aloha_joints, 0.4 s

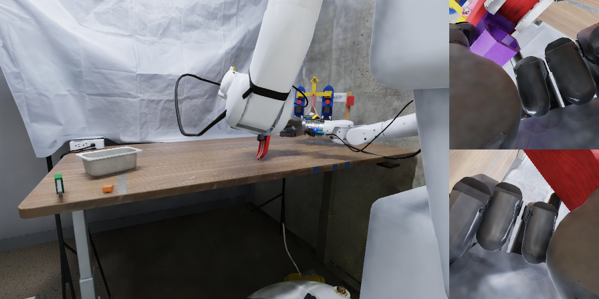R joints -60 -22 -13 -81 16 25 25, 502 -46 150, -7 99 -9, -97 -4 25, 50, tips -75 -136 221, -74 -198 222, -31 -144 124, -10 -148 122, 4 -150 111. L joints 55 16 18 -114 9 16 -23, 523 -40 239, -2 -96 -28, 96 6 -28, 39, tips -54 138 227, -53 188 229, -23 143 133, -3 147 129, 11 154 117. Camera -321 512 228, 90 -39 -20, -40 -92 0
[0.958, 0.272, 0.320, -1.987, 0.158, 0.272, -0.404, 0.41, -0.054, 0.138, 0.227, -0.053, 0.188, 0.229, -0.023, 0.143, 0.133, -0.003, 0.147, 0.129, 0.011, 0.154, 0.117, -1.046, -0.388, -0.235, -1.416, 0.281, 0.441, 0.433, 0.52, -0.075, -0.136, 0.221, -0.074, -0.198, 0.222, -0.031, -0.144, 0.124, -0.010, -0.148, 0.122, 0.004, -0.150, 0.111]

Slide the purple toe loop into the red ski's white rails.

[0.994, 0.287, 0.308, -1.940, 0.152, 0.195, -0.390, 0.00, -0.054, 0.137, 0.227, -0.053, 0.188, 0.228, -0.023, 0.143, 0.133, -0.003, 0.147, 0.129, 0.011, 0.154, 0.117, -1.046, -0.389, -0.235, -1.416, 0.280, 0.441, 0.433, 0.04, -0.075, -0.136, 0.221, -0.074, -0.198, 0.222, -0.031, -0.144, 0.124, -0.010, -0.148, 0.122, 0.004, -0.150, 0.111]
